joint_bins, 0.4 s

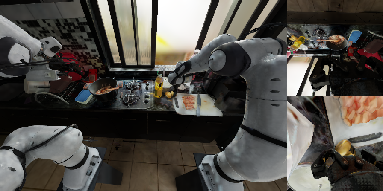R joints 16 35 -2 -111 2 146 -69, 601 -242 22, -1 0 -100, -98 20 1, 61. L joints 0 -64 11 -160 6 127 1, 353 445 414, 51 -1 -86, -3 100 -3, 87. Camera -107 -5 717, 70 7 -71, 6 -100 -4

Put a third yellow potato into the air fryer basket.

124 98 127 115 132 116 134 60 128 128 128 128 128 128 128 254
